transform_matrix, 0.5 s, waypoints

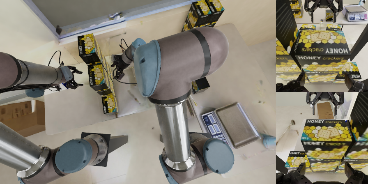R 475 201 357, -14 63 -77, 98 21 0, 88. L 431 413 356, 11 -62 -78, -98 -19 1, 88. Camera 83 1 1175, 29 4 -96, -1 -100 -4
right matrix: -0.164 0.977 -0.136 0.475 0.750 0.213 0.627 0.201 0.641 0.001 -0.767 0.357; gripper: 0.088
left matrix: 0.156 -0.981 0.115 0.431 -0.764 -0.194 -0.616 0.413 0.626 0.009 -0.780 0.356; gripper: 0.088

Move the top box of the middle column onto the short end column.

right matrix: -0.165 0.977 -0.134 0.476 0.749 0.213 0.628 0.212 0.642 0.003 -0.767 0.351
left matrix: 0.151 -0.981 0.121 0.433 -0.760 -0.194 -0.621 0.413 0.633 0.002 -0.774 0.350
